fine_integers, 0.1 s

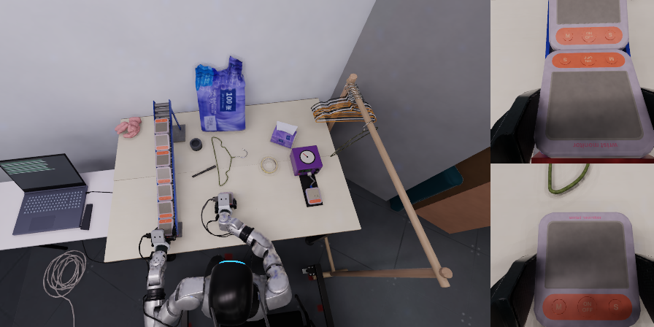R 378 77 26, 76 6 -65, 9 -100 2, 70. L 227 337 69, 87 13 -47, 14 -99 -2, 70. Camera 57 -45 1145, 42 3 -91, 4 -100 -2
37767,7740,2638,-28253,-1374,-13106,6983,22735,33681,6927,-26119,-1646,-15674,7004

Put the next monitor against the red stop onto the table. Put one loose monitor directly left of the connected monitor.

37908,4999,4966,-28168,-1299,-13105,5758,22403,33152,10511,-27417,-1815,-13805,5716
